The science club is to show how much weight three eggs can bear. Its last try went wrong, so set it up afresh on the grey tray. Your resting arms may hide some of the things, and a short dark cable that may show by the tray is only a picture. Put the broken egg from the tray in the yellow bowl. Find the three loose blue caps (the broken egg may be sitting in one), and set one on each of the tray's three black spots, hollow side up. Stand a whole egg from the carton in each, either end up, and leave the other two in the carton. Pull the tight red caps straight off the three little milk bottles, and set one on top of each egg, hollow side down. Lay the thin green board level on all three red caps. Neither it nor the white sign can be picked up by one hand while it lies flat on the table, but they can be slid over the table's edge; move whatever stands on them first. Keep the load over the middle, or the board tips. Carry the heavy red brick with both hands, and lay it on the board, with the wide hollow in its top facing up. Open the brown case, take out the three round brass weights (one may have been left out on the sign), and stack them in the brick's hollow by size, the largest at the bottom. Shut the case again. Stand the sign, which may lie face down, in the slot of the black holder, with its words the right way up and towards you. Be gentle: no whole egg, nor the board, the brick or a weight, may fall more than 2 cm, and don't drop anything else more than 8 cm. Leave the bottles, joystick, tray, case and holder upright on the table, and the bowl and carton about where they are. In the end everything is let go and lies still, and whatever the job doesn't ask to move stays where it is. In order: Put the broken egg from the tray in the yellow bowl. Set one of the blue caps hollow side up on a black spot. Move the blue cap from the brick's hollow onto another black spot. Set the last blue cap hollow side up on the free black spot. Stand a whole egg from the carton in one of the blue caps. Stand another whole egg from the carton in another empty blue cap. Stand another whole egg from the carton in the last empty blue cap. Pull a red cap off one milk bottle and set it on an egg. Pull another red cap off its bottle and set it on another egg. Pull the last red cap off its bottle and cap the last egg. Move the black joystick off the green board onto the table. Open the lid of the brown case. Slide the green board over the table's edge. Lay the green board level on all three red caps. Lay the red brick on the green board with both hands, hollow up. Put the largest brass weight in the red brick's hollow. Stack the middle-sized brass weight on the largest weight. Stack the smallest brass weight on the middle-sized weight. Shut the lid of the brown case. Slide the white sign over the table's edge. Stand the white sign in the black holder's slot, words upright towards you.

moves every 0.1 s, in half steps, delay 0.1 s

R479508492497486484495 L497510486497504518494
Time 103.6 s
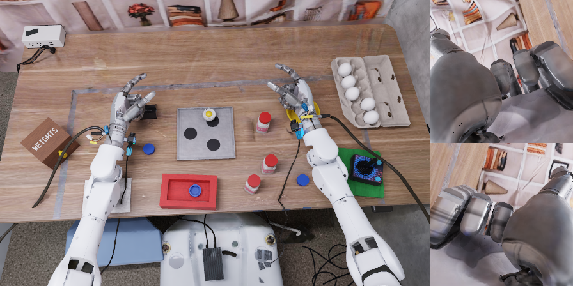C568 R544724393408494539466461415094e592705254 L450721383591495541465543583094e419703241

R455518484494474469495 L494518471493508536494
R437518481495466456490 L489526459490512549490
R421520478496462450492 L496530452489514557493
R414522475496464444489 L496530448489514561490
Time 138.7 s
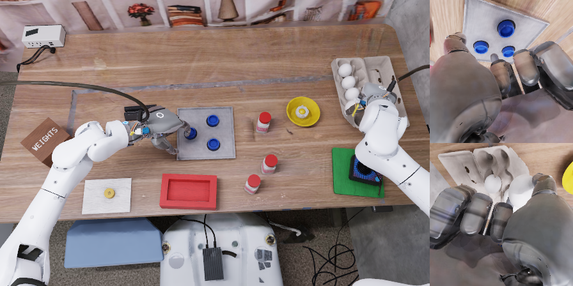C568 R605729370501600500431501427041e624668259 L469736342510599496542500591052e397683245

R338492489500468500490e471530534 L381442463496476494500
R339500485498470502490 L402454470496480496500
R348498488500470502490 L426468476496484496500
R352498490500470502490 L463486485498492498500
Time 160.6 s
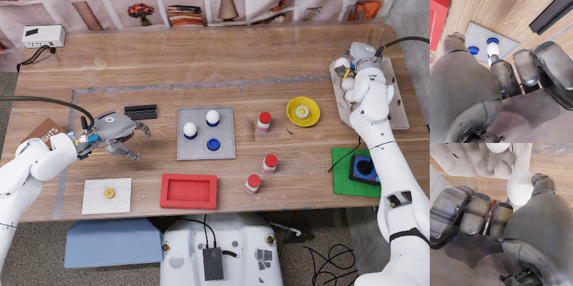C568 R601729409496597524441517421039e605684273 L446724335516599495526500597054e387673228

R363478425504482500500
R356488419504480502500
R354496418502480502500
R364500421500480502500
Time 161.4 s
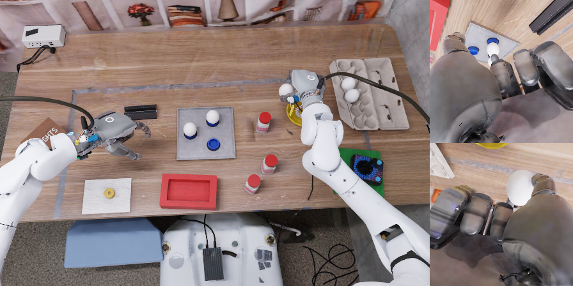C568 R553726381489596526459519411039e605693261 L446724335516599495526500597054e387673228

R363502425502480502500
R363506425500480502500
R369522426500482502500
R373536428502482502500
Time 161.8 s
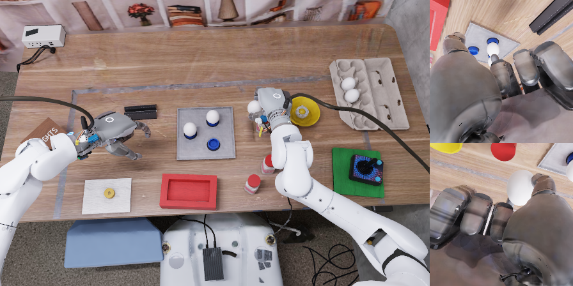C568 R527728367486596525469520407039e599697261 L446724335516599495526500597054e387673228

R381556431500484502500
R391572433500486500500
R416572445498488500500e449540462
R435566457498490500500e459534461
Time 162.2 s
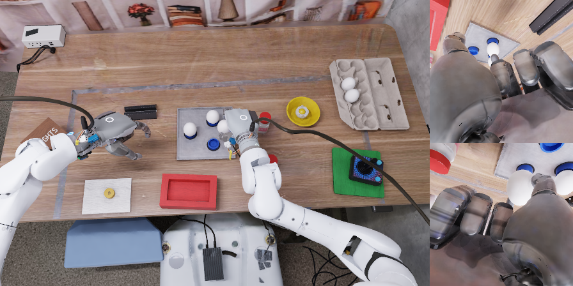C568 R505737355482595525478521405039e590703259 L446724335516599495526500597054e387673228

R470538480
R492514493
hold
hold
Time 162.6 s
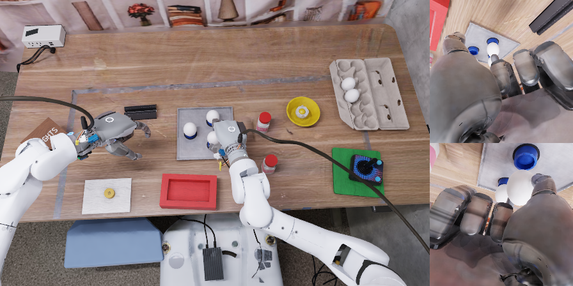C568 R499744351481595523481520404039e585707254 L446724335516599495526500597054e387673228

hold
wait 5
R498520502
R496542502
R498548498
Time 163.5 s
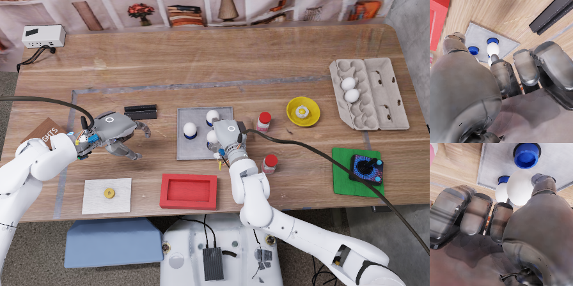C568 R499746351481595525481521404039e585707254 L446724335516599495526500597054e387673228

R500536498
R500516500500502500519
R500508500500502500519
R500504500498500500511
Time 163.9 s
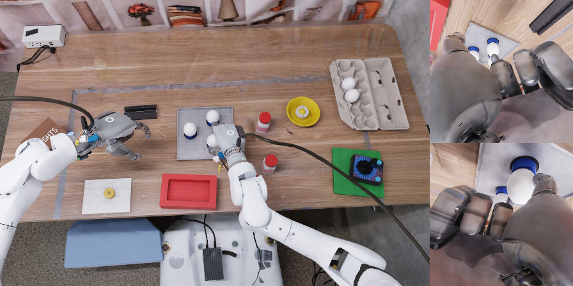C568 R498751351481595525481521404051e584709252 L446724335516599495526500597054e387673228

R500504498
hold
hold
hold
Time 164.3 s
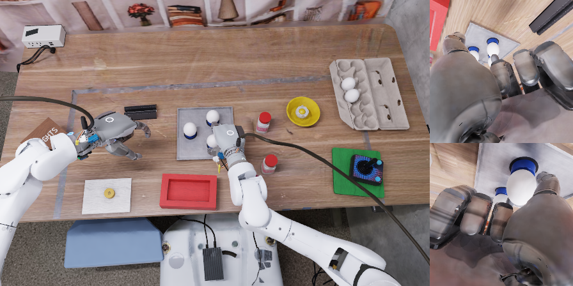C568 R498752351481595524481520404052e584708252 L446724335516599495526500597054e387673228

R500468502
R500438506
R513398511503502510500
R529382510505504516500
R559390515506508527505 L531502510
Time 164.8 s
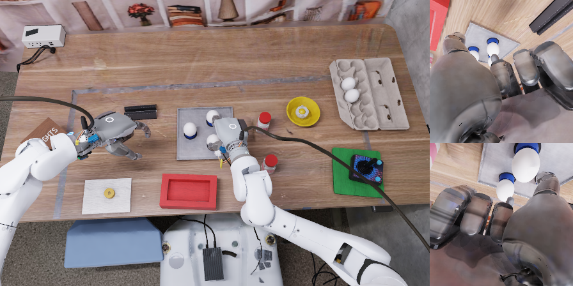C568 R500738352479595524480519404052e587706254 L446724335516599495526500597054e387674228

R571406516505510535505 L563506521
R605446520505516542507 L604506532500506500500
R624474526506518549505 L623504540500506500500
R642500525506522547505 L639500545502506498500
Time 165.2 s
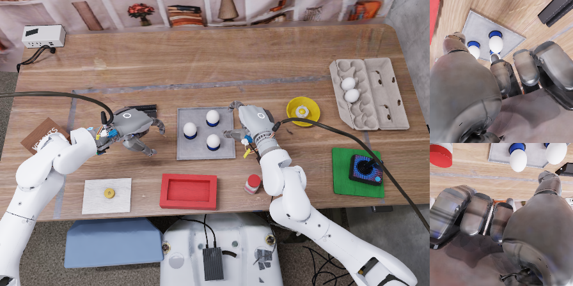C568 R513723355455585528470515406058e597705243 L459726340516599494526501597054e392680235

R644506527507522545500 L641502545502506498500
R623532522503518538500 L639504545500506498500
R609552519502516530500 L635504545
R587588513500512526500 L631506544500504500500
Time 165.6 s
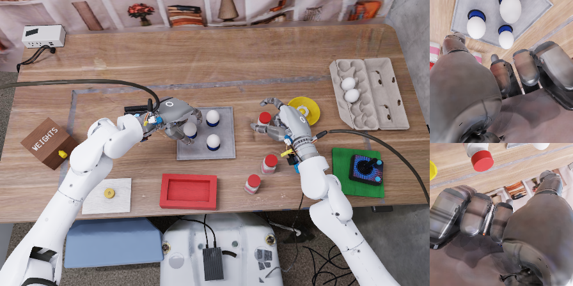C568 R535724359434566537456507410061e600705224 L486727349516598495529500596054e405689249

R577612512500512524500 L631506542500506500500
R558612507499510518500 L633508543
R540594503499506512500 L635510547500504502500
R518548503500502506500 L633510543500506502500
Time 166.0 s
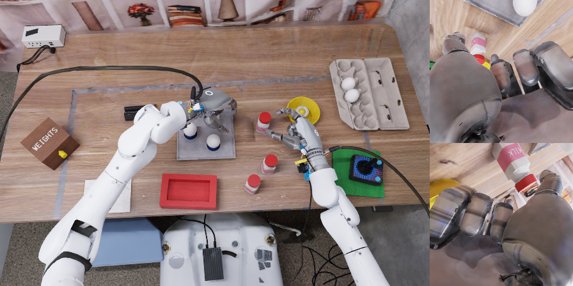C568 R548742361428555542450501413061e597707220 L513729358516598494531500595054e421693264

R508520503 L627508544
L597506538
L574506530500502500500
L535506519
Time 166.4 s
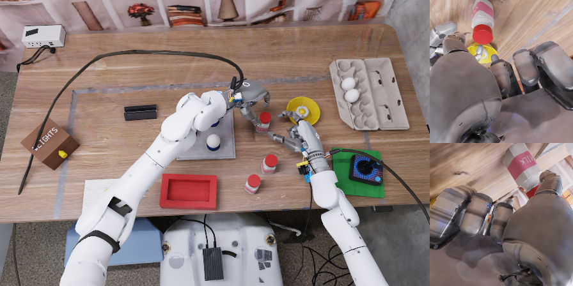C568 R549746361427554543450501413061e596708222 L536730365516598494534500594054e438691275

L510502507
L498500504
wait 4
R479516512 L500530502
R460532525 L502562500
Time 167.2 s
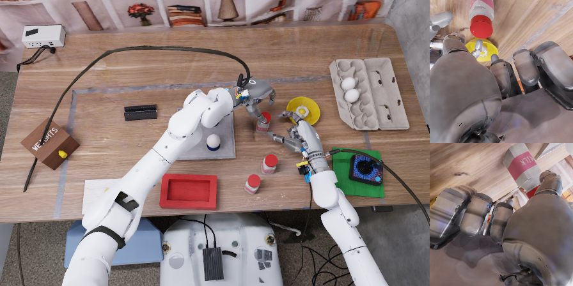C568 R549747362427554543450500414061e595708223 L539732367517598495534499594054e442690277

R452534526 L500568494
R460528523 L501554492
R477516514500500500460 L502526496
R491506507500500500460 L502510496
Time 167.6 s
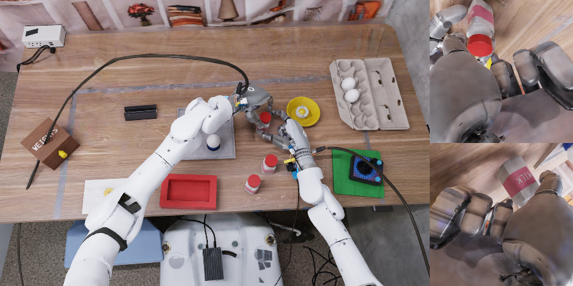C568 R541753366427553542450500413040e590710228 L539741367516599494534500594054e443691277

R500500502500500500481 L502502496500500500467
R502500500500500500486 L502502496500500500467
R500500500500500500486 L500502498500500500488
R500500500500500500486 L500502498498500500491
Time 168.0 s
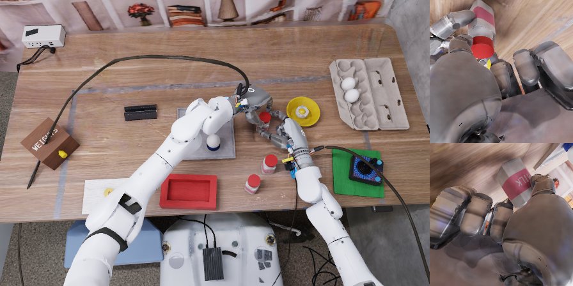C568 R541753367427553542450500414037e590711229 L539742367516599494534500594034e443691276

L500502498498500500491
L500502498500500500491
L500494498
L500484498
L500478498
L502474498
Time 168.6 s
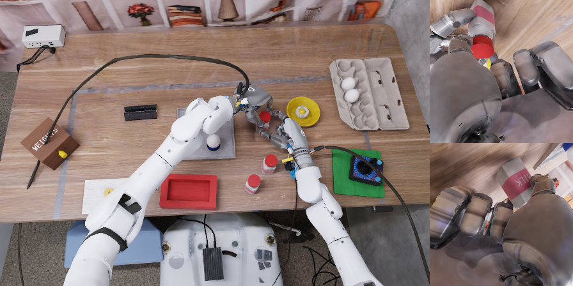C568 R540753366427553542450500413037e590711229 L539740367515599494534500594034e443691276

L500484500
L500492500
hold
hold
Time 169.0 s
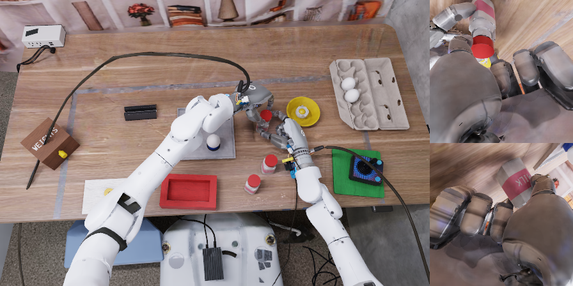C568 R540753366427553542450500413037e590711229 L540737367516599494534500594034e442691277

hold
R500500500500500500514 L478484504
R502500500500500500507 L459470507
R502500498500500500524 L410484517
R502500498500500500521 L374504522
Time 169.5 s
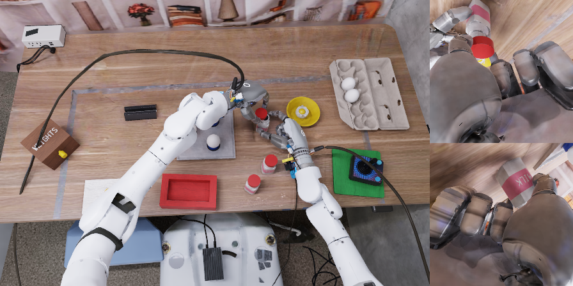C568 R541753367427553542450500413045e590710228 L533735367516599494534500594034e438690276

R525482486500500500511 L347520528500496500490
R546462472 L350522524
R551426464500498498500 L378518519
R537398461 L402516516
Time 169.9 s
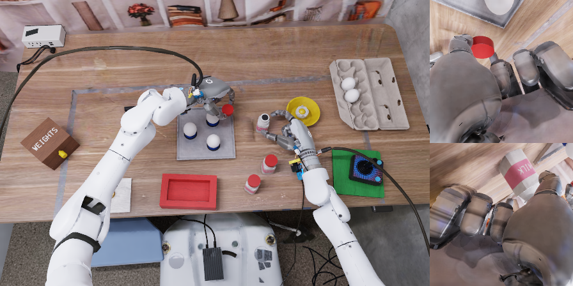C568 R546748363426553542450499413059e594709224 L506737372516599494534500594034e425688274

R520384453502492500500 L453504508
R513390443502488500500 L483498507
R515436417502482498505 L504496502
R518474397502478498505 L504496500
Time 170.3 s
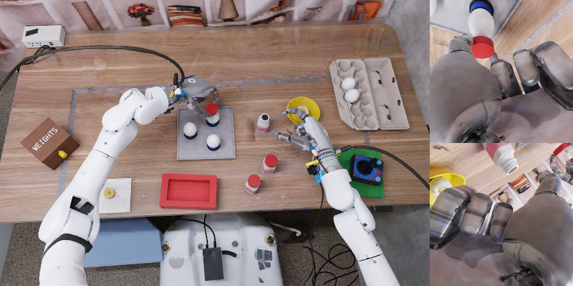C568 R550728353424553537456500410060e602702213 L496739373516599494533501594034e421686273

R520514399498480498500 L504496500
R519524415498484498500e532458452 L502498500
R515562433498486498500e518476477
R514598443498488498500
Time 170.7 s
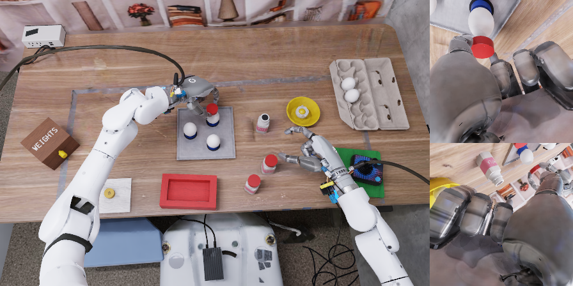C568 R552729336419553527469501405062e608695203 L496739373516599494533500594034e421686273

R509604459496494500500
R506586472498496502500
R501542488
R502516498
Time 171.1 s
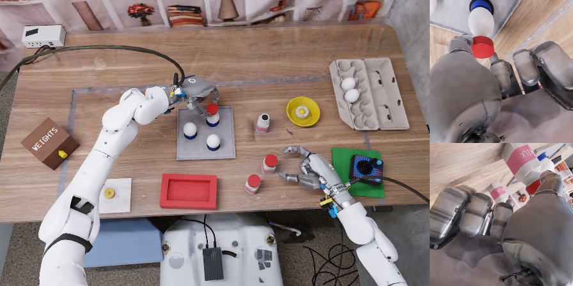C568 R554747328418554522474500404062e607696203 L496739373516599494533500594034e421686273

hold
hold
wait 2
L502520500
L502540498
